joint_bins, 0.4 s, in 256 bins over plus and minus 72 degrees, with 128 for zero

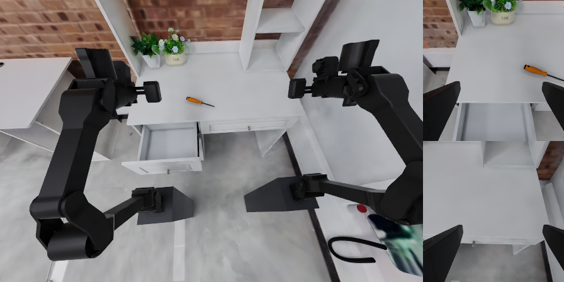R joints 1 70 73 -45 -1 0, 348 -304 271, 74 2 -67, 2 -100 0, 86. L joints -1 69 75 -43 0 0, 355 303 293, 79 -2 -61, -2 -100 0, 86. Camera -50 78 666, 45 -4 -89, -8 -100 0

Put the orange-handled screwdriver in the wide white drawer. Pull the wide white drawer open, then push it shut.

134 125 110 143 133 132 228 126 136 124 137 134 149 241
